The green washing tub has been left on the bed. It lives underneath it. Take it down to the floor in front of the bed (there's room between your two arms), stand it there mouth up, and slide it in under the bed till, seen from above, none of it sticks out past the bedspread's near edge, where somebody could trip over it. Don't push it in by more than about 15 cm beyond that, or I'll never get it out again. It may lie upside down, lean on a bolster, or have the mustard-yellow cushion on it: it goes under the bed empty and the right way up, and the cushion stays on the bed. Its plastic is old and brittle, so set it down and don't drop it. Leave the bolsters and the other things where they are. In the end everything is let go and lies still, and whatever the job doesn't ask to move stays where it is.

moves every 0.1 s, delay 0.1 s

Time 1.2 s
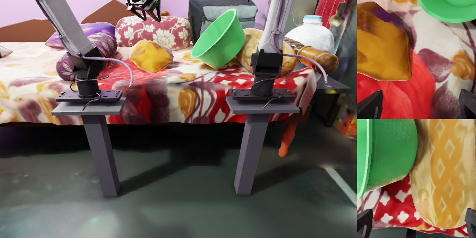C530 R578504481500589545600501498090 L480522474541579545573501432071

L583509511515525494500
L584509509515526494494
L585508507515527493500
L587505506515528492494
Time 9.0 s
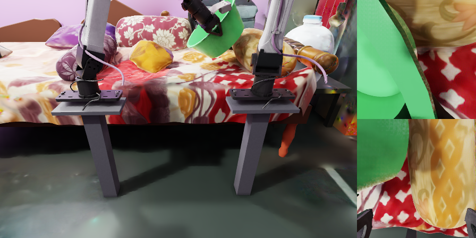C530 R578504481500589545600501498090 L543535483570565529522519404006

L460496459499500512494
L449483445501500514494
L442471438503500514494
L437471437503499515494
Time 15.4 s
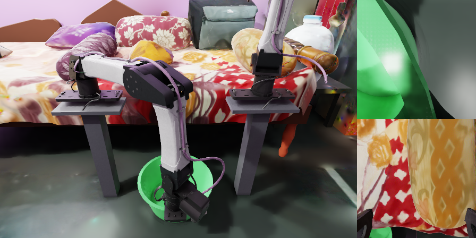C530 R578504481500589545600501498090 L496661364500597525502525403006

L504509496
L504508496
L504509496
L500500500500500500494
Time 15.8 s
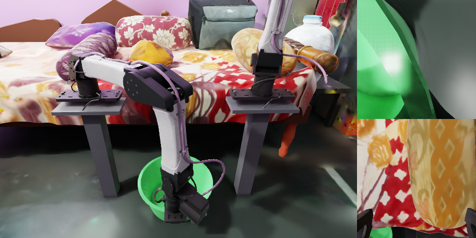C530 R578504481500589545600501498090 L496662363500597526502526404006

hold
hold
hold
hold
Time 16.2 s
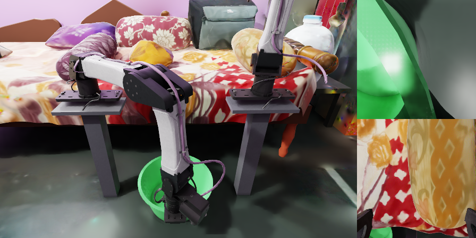C530 R578504481500589545600501498090 L496662364500596527502527404006

hold
L500500509499500500514
L500500518499500500508
L501500534499500500506
L508499542497500499500
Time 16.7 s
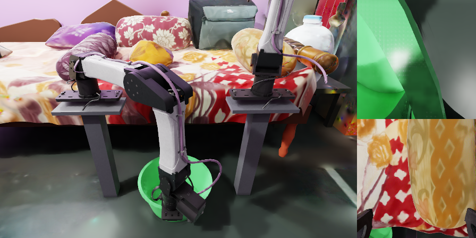C530 R578504481500589545600501498090 L491663371497595531500531405014

L518497549495500496500
L524495550494502494500
L530494550493503492500
L534495550493504491500
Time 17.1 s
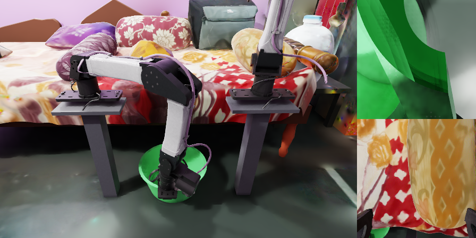C530 R578504481500589545600501498090 L487663391492595532503532405014

L535495552493505491500
L535496555494506491500
L535494556498507491500
L535493557502508491500
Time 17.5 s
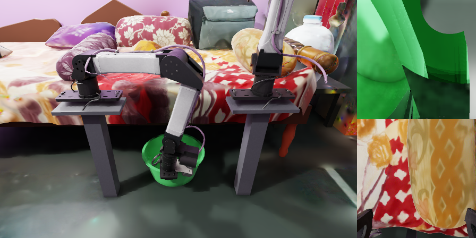C530 R578504481500589545600501498090 L487663414491595529506529405014

L534491557510508491511
L533489558516508492511
L530488559524507493518
L527487560529506494512
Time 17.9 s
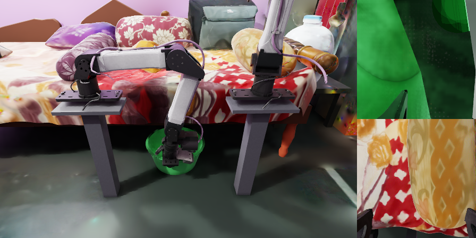C530 R578504481500589545600501498090 L489661432493591541502541409030

L523488559533505494517
L517489557535504495511
L511490553534503496511
L510489549534502496506
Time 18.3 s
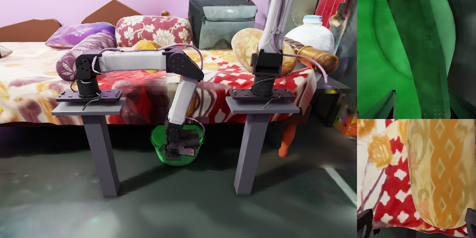C530 R578504481500589545600501498090 L492659446495576565499565424048

L511488542529501495506
L513487536526501494500
L514488525517500494500
L514491516511500493500
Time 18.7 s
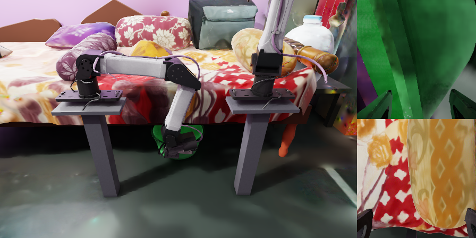C530 R578504481500589545600501498090 L491658457495555584495584445054

L514493510506500493500
L513495507504500493500
L511497506503500493500
L510498505502500494500
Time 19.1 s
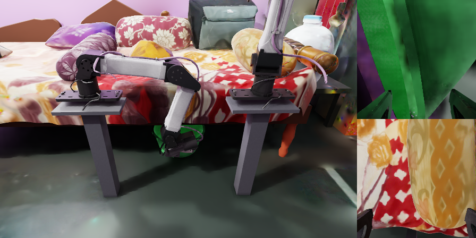C530 R578504481500589545600501498090 L492656459496551586495586449054

L509499504501499494500
L506500503500499496500
L504500501
hold
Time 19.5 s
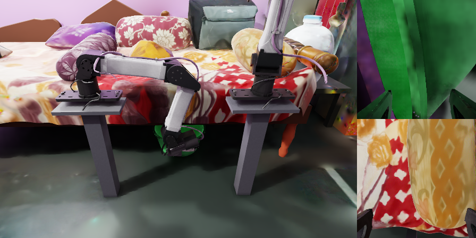C530 R578504481500589545600501498090 L494656460498550587500587450054

hold
hold
L499496491500500499508
L499492483500500499508
L499485470500500500515
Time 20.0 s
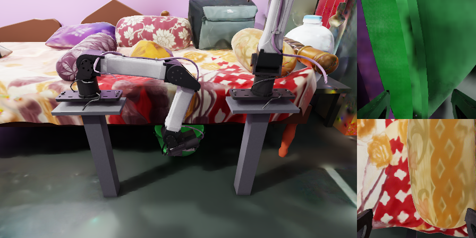C530 R578504481500589545600501498090 L494656460498550587501587450060

L502478459500501501511
L507471453500500499516
L509468452500498497510
L503471456500496498511
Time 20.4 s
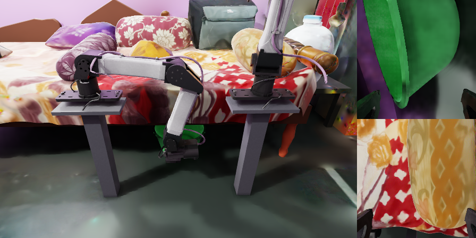C530 R578504481500589545600501498090 L494652447501550586499586450080

L496475460501496501507
L492482476501495502500
L492486488500496503500
L495488496499496502500
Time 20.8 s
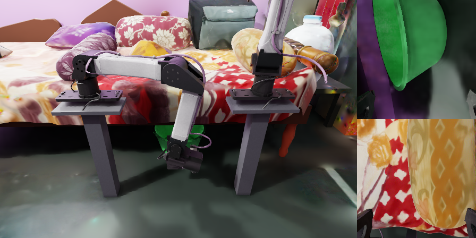C530 R578504481500589545600501498090 L495648435502549587501587451088

L499490498499497502500
L503491497498498501500
L504491497
L504493497
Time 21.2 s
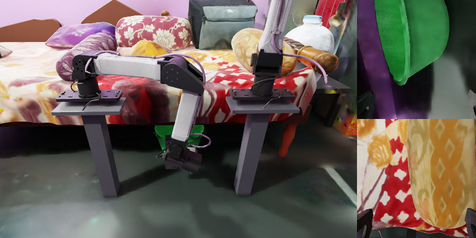C530 R578504481500589545600501498090 L495646435500549587502587451088

L502496498
L497500499
L495502500
L496502500
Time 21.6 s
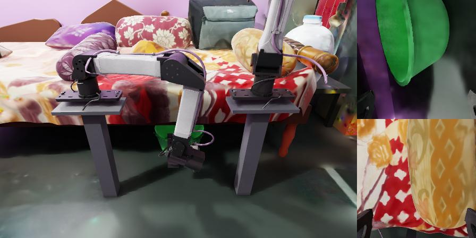C530 R578504481500589545600501498090 L496645435500550587502587450088

L498501500
hold
hold
hold
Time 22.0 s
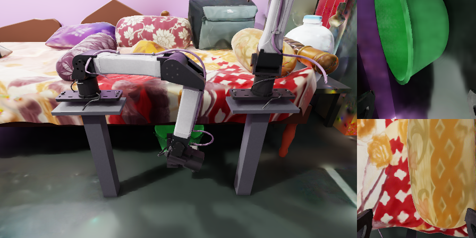C530 R578504481500589545600501498090 L495645435499550587501587450088

hold
hold
hold
hold
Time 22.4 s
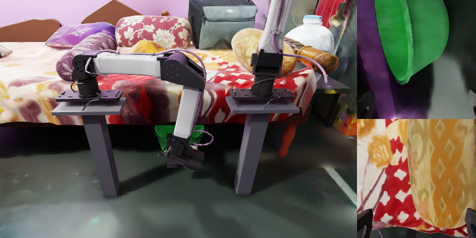C530 R578504481500589545600501498090 L495645435499550587501587450088

hold
hold
hold
hold
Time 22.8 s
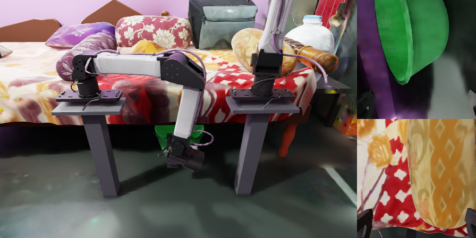C530 R578504481500589545600501498090 L495645435499550587501587450088

hold
hold
hold
hold
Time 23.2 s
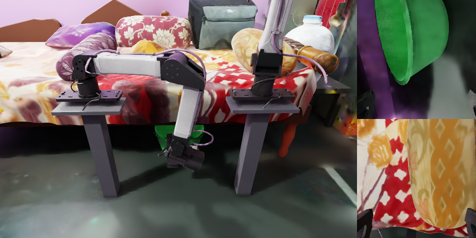C530 R578504481500589545600501498090 L495645435499550586502586450088

done
